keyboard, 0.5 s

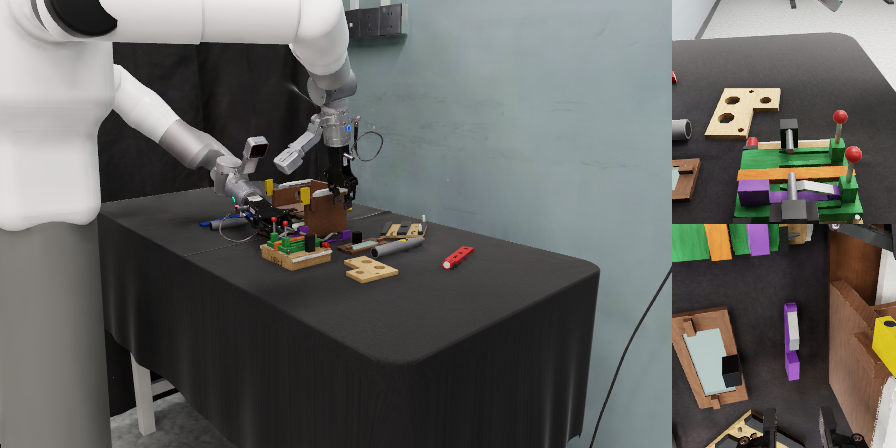R 12 263 1183, 7 96 27, -60 -18 78, 30. L -109 313 1108, 59 31 -74, -78 0 -62, 16. Camera 360, 0 26 97, 100 1 0

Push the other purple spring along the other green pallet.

R> d4 f13 w7 j1 x1 L> x16
